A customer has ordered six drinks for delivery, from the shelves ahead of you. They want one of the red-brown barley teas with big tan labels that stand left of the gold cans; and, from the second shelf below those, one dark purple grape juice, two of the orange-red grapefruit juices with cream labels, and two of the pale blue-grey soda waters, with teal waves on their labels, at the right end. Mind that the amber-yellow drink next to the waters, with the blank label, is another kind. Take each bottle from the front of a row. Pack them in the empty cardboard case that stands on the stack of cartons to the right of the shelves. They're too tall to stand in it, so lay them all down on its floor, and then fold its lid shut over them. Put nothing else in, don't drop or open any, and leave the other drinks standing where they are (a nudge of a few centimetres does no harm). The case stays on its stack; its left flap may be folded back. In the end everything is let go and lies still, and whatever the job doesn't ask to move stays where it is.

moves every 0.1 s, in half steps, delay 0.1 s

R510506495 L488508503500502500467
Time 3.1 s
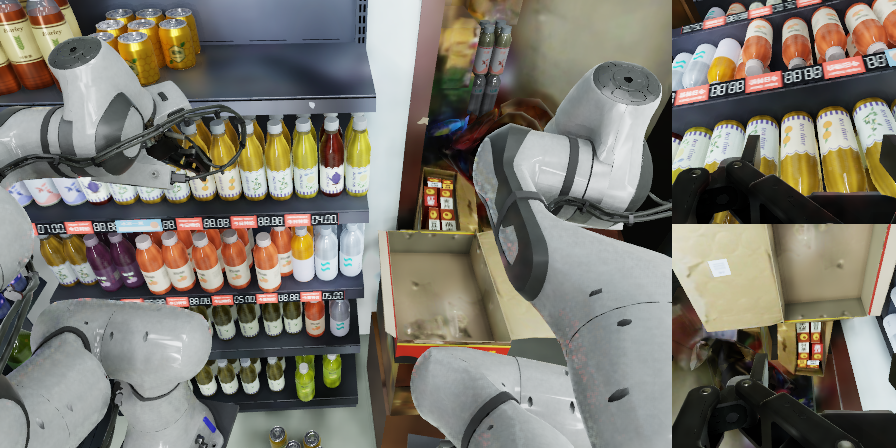C542 R586631405509588547401501516089e544588261 L425636433510589544402501519088e411588285

R523512491 L476516505502504498467
R556528475498498502500 L441540513504512496470
R586542463 L409560519508518494480
R621560447 L376584525512522493489
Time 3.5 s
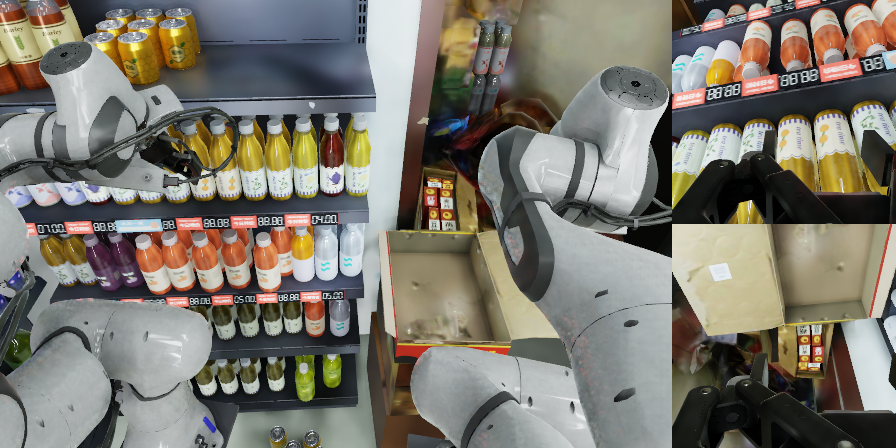C542 R589633404507588546401500517089e544588261 L421638434512589544402502522062e410588285

R642570438500496500500 L358598528517526491500
R650580431 L350608527519526491500
R652582429 L348612527521524489500
R644580432498494496500 L348614525525520489500
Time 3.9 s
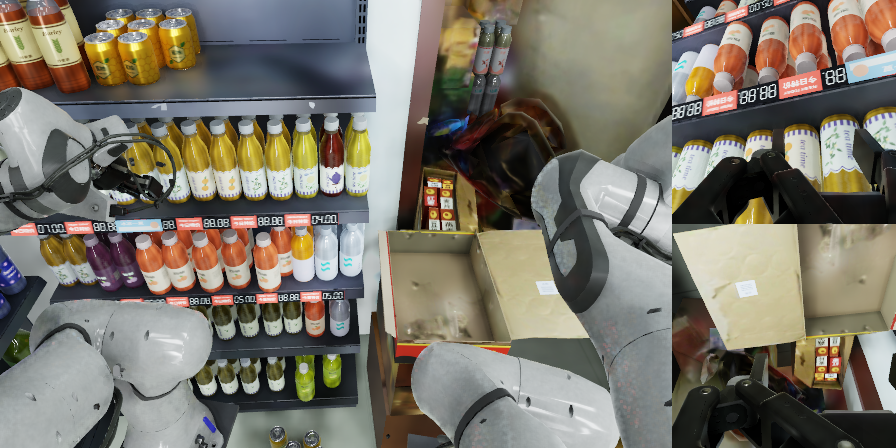C542 R609643394506588547401498516089e544588261 L400652436523584549406506533055e405587288

R636578436498494496500 L350616525529518490500
R615566445498496496500 L356614522535512488500
R601556452498496496500 L359610518539508488500
R578538465496498494500 L363610512549500487500
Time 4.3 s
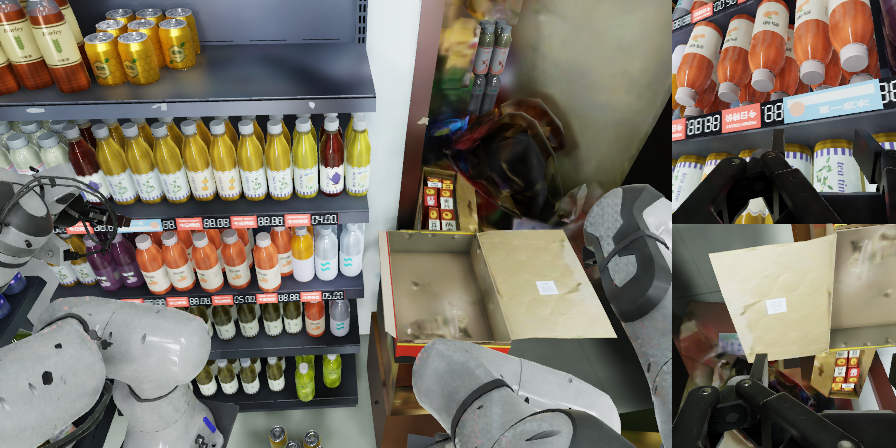C542 R626654385505588548401497515089e545586263 L378670438533573559409508541055e392588292

R562526474496498494500 L367610508557492483500
R543514485496498494500 L373612514563486482500
R531506490496498496500 L378610525569482478500
R524502493496498496500 L389602543567482480500
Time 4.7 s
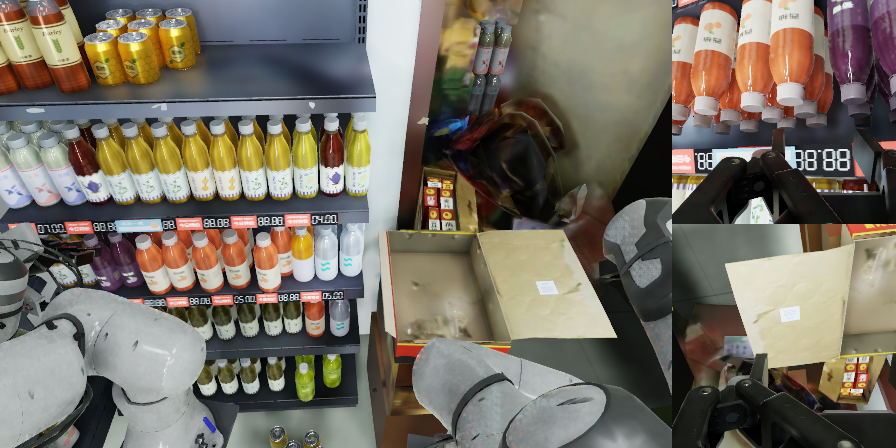C542 R632658382505588548401497515089e547583265 L356690435532556576407503537055e376604290

R522500493496496496500 L396596558563480484500
R520500493496496496500 L410580567553480487500
R518500495498496496500 L420568569545482491500
R516500495 L438548560532486494500
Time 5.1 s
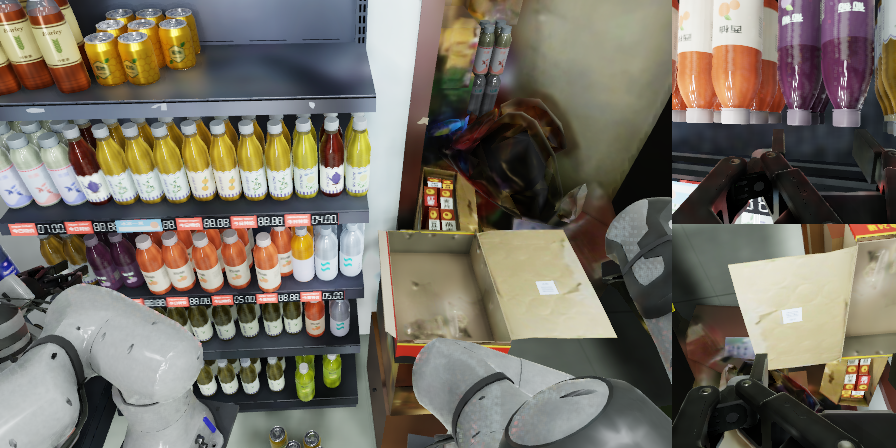C542 R633658381505588547401498515089e548583266 L342705438528533590404502529055e367635284

R510500499 L451534549524488497500
R506500500 L468518536514492501500
L478510525508494502500e487532517
R498500504 L487506517e487512513
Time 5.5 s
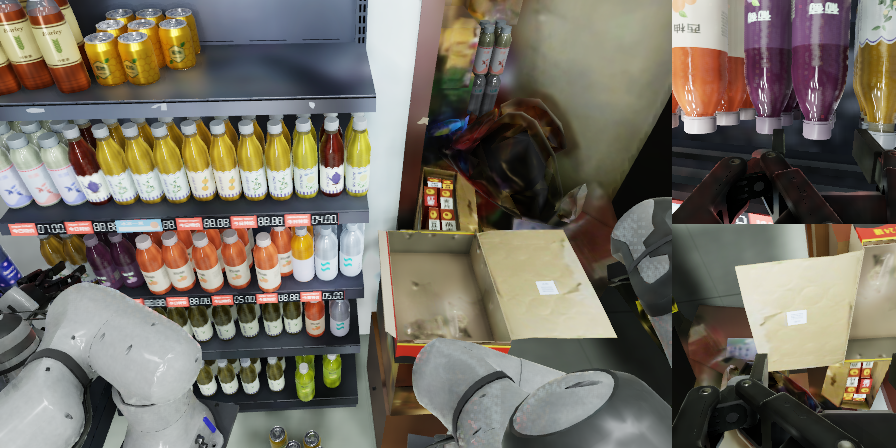C542 R635659380506588547401499514089e548582267 L336710443524522595403501524055e366652285

R498498504 L489506513
R498498504 L491506512
L491506512
L493504510
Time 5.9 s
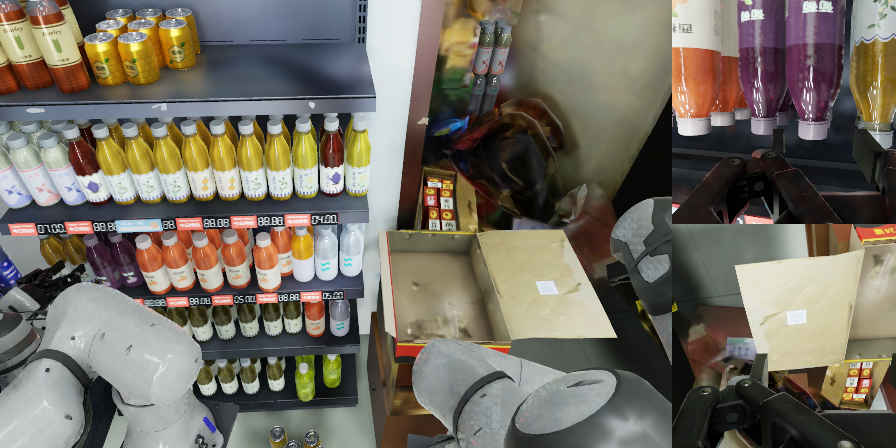C542 R635659381506588547401499513089e548582267 L335711444522521595403500523055e365653286

L496502508
L498500504
L498498502
L498496500
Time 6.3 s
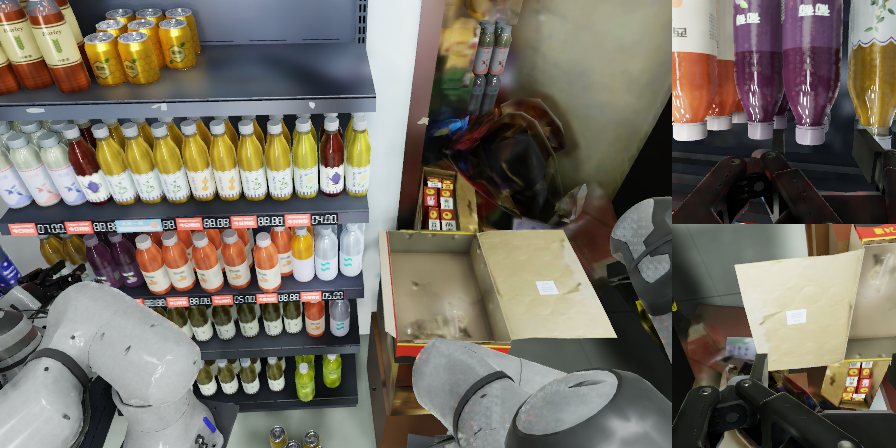C542 R635659381506588547401499513089e549582267 L335711445522521595403500523055e364653287

L498496500
L498496500
L500496500
L500496500
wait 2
L503496512
L505494524
L509494551
L514492573
L517496587e444506569
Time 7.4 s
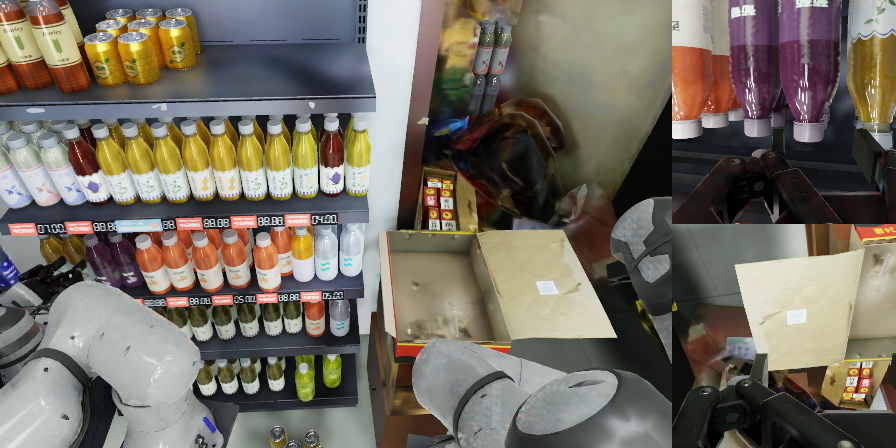C542 R635658381506588547401499513089e549582267 L335710448522521595403499522055e362654289

L517498591e441506575
L515502587
L511504581
L506506562
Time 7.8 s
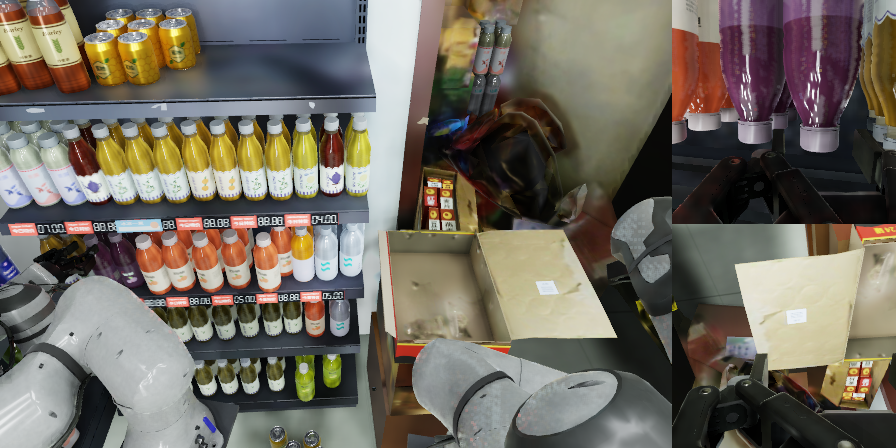C542 R635658381506588547401500513089e549582267 L339709461522521595403500523055e355656299

L503506546
L498504526
L495502512
L494500506
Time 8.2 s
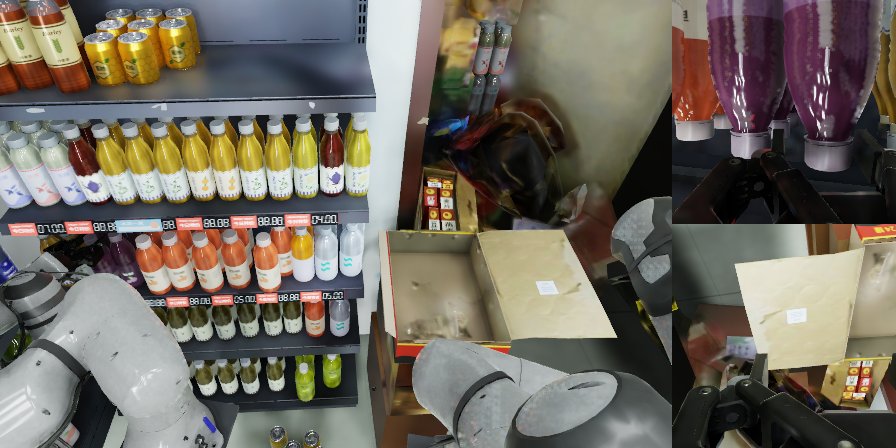C542 R635658381506588547401499514089e548582267 L340710468523521595403500523055e351657305

L494500502
L496500502
hold
L500500502500500498460
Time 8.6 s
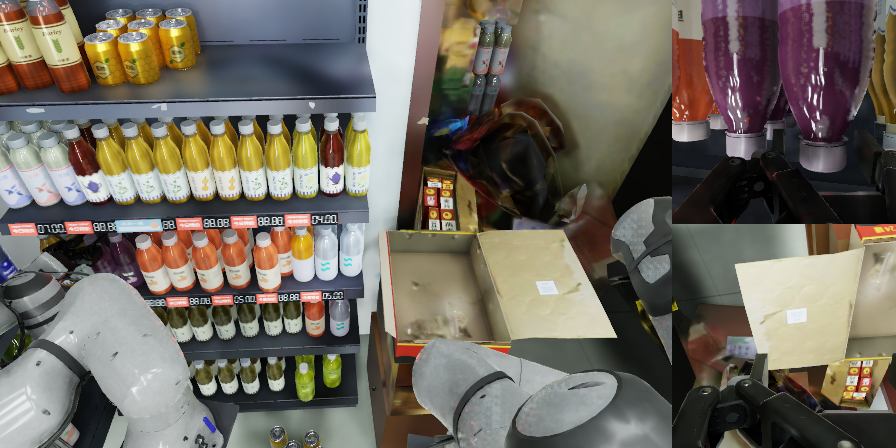C542 R635658381506588547401499514089e548582267 L339710468522521595403499523055e351657305

L500500502500500498460
L500500502500500498460e496492504
L502500502500500500460e496492504
L504500502500502500460
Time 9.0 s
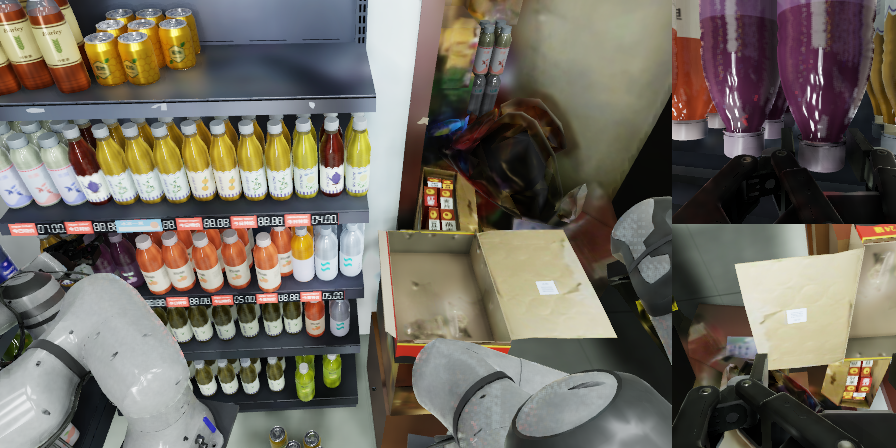C542 R635658381506588547401499514089e548582267 L339710468522520595402501522044e351658305

L504500500500502502460
hold
hold
hold
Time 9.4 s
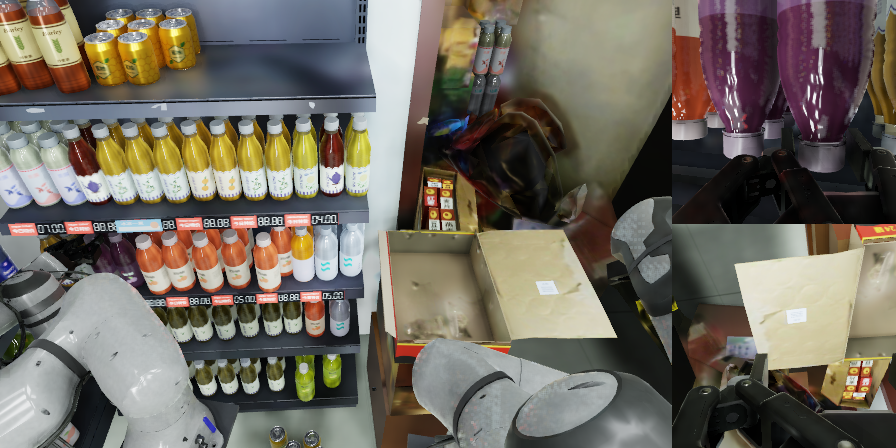C542 R635658381506588547401499514089e549582267 L339710469522520596402500522043e351657306

hold
L502494498
L502486498
L502482498
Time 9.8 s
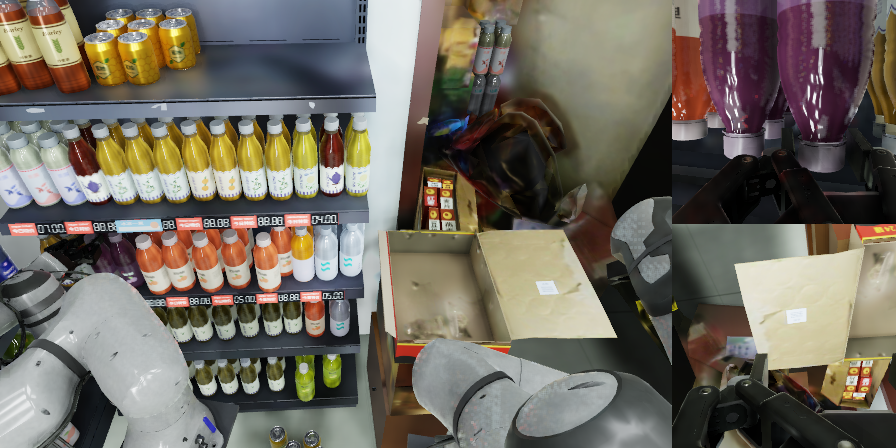C542 R635658381506588547401499514089e549582267 L339710469522520596402500522043e351657306

L502476498
L500476492
L501478488
L501480478e505468482
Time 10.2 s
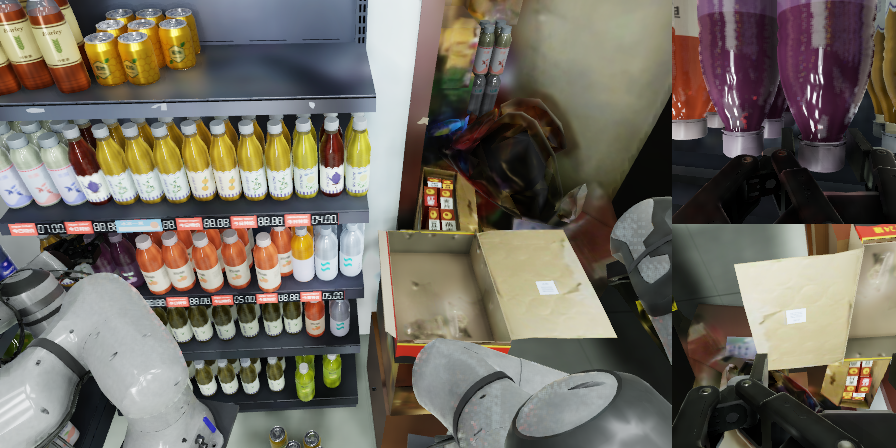C542 R635658381506588547401499514089e549582267 L339709469522521595403500522043e350656306

L502480468e510468473
L504478460
L505476454
L507476454
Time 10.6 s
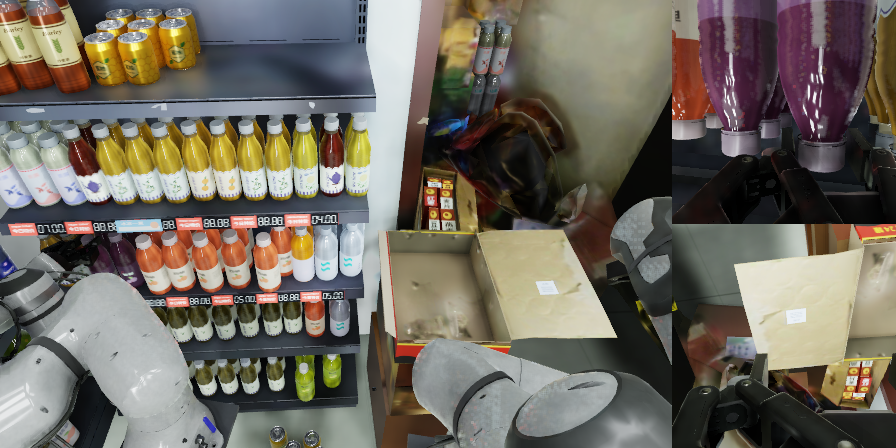C542 R635658381506588547401499514089e549582267 L338710467521522595402500521043e351654305

L510478459
L514480469
L517482477502506498490
L517484483502506498490
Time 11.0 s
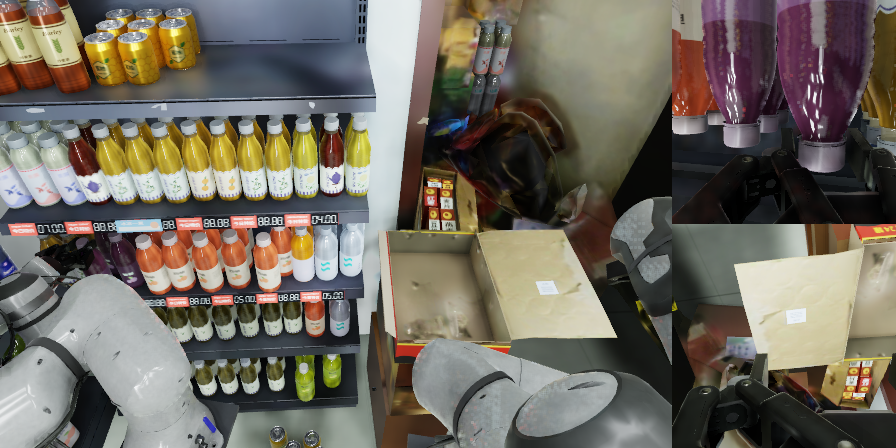C542 R635658381506588547401499514089e549582267 L336709463520522595402500521043e352652302

L517484485502506498490
L517490487
L515498487
L513504487
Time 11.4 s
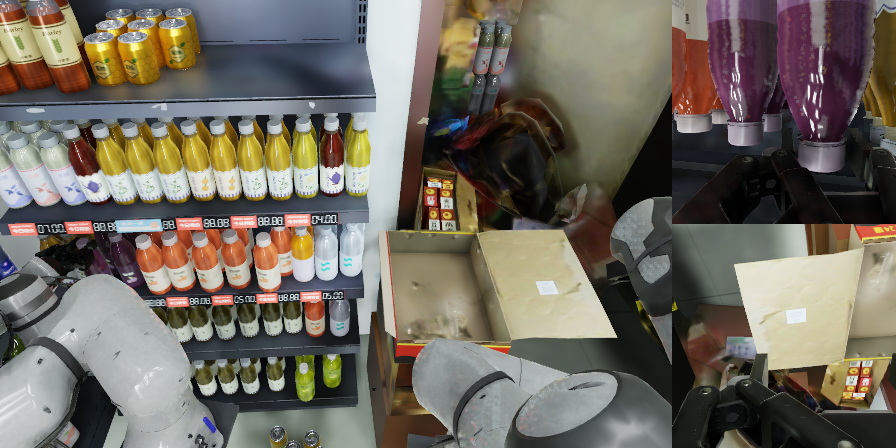C542 R635658381506588547401499514089e548582267 L337709462521522595402500522043e352651302

L511510489
L507506488
L507502490
L507502490
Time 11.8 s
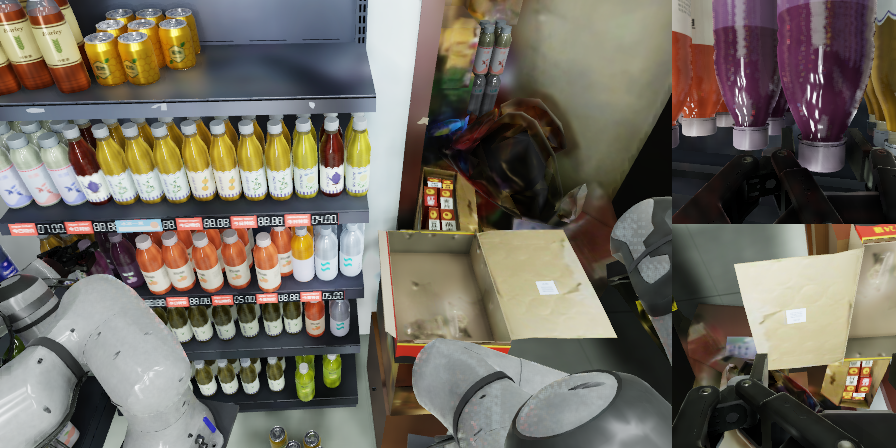C542 R635658381506588547401499514089e548582267 L338710462522522595403500522043e352651302

L505502490
L505502490504500498534
L505502490504500498534
L504502492504500498534e504500494
L504504494502500500526e502500496
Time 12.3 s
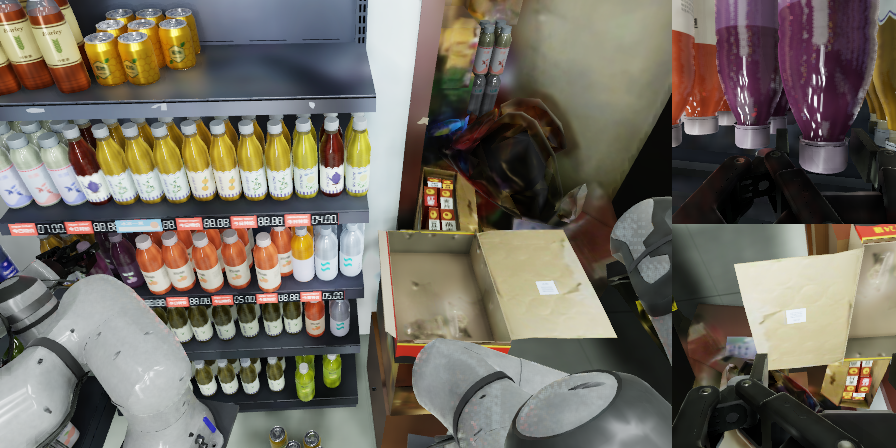C542 R635658381506588547401499514089e548582267 L338709461523521595403500523055e353651301

L502504498502500500517
L502504502500500500508
hold
hold
